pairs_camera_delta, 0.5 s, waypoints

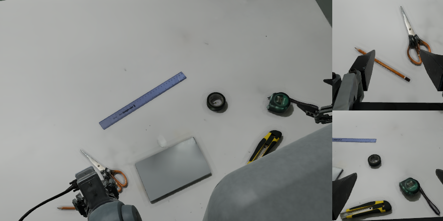R 353 -44 1010, -55 -29 79, 75 -60 30, 101. L -181 190 1006, -31 -7 95, 86 -45 25, 58. Camera 1124, 0 -47 -88

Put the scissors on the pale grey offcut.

L: position x=+37 y=-19 z=+95 rotation rx=-10.1 ry=+0.6 rz=-15.7 grip=-26
